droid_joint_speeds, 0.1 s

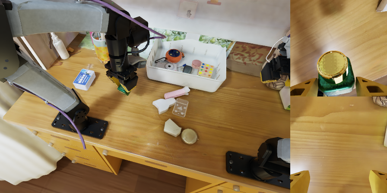R joints -3 76 66 -68 -2 -8, 256 -321 151, 21 2 -98, 8 -100 0, 65. L joints -37 75 56 -74 7 -11, 139 179 107, -12 -7 -99, -43 -90 12, 39. Camera -198 20 560, 56 13 -82, 25 -97 1

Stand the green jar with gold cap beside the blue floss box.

[0.00, 0.00, 0.00, 0.00, 0.00, 0.00, 0.30, 0.55, -0.42, -0.28, 0.22, -0.02, 0.41, 1.00]
